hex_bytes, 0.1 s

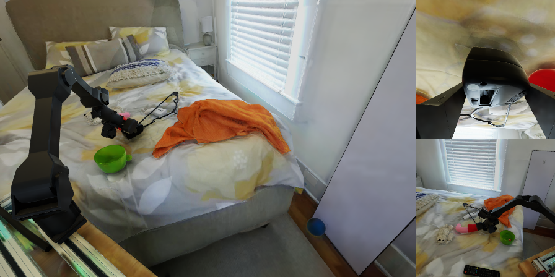R -410 493 803, 27 85 46, -86 0 50, 64. Camera 535, -5 58 81, 100 8 0

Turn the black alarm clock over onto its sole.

7D38017BB8008008005EF
